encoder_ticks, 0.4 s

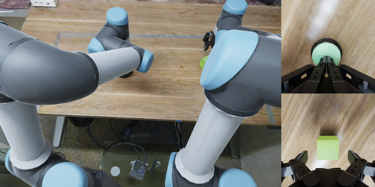R joints -196 -69 107 -128 -90 44, 578 -277 88, 0 1 -100, -87 -49 0, 85. L joints -206 -69 112 -133 -90 -146, 542 130 63, 0 0 -100, 87 50 0, 1. Camera -46 26 914, 45 2 -89, 4 -100 0
-183,1266,3264,591,1027,2550,85,-298,1265,3325,531,1024,383,1

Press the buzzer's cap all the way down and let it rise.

-183,1266,3264,591,1027,2550,85,-297,1245,3312,563,1024,384,43
